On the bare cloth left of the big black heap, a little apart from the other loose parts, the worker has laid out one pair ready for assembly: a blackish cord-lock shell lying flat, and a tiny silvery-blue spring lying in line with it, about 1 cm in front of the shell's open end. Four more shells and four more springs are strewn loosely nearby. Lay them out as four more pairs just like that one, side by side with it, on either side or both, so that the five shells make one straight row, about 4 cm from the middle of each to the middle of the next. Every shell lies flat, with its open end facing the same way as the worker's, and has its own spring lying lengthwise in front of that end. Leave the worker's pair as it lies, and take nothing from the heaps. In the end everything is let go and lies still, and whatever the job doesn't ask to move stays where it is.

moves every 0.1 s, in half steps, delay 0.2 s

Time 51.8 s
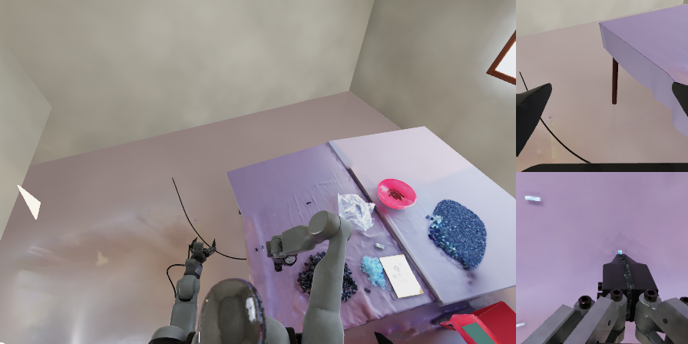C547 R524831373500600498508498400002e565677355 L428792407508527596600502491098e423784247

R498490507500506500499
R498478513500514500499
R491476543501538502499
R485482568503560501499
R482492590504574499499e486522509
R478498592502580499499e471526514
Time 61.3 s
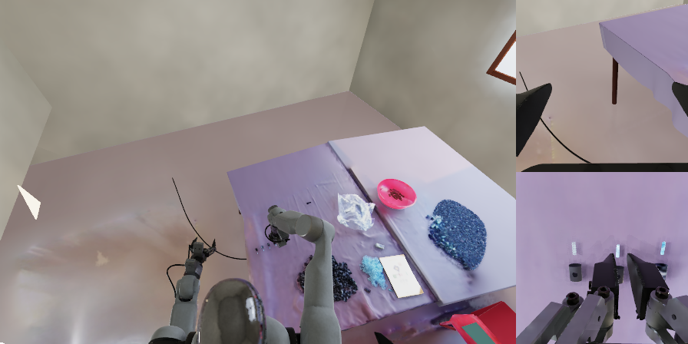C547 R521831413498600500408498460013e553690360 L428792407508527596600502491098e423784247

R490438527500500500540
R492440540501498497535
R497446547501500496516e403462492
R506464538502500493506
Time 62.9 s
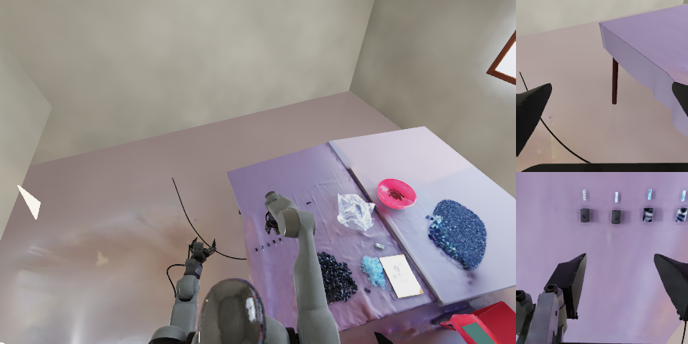C547 R517814422497600502408498460058e535676358 L428792407508527596600502491098e423784247

hold
hold
hold
hold
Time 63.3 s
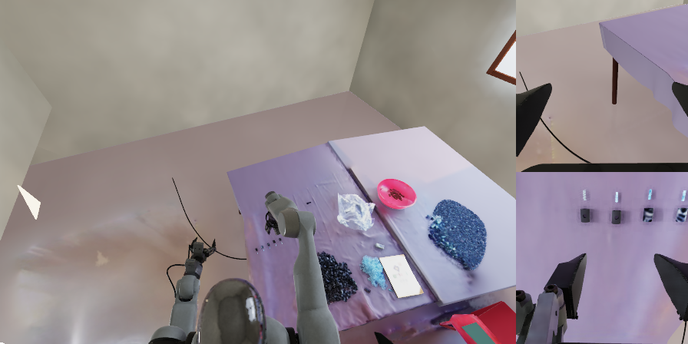C547 R517814422497600502408498460058e535676358 L428792407508527596600502491098e423784247

done
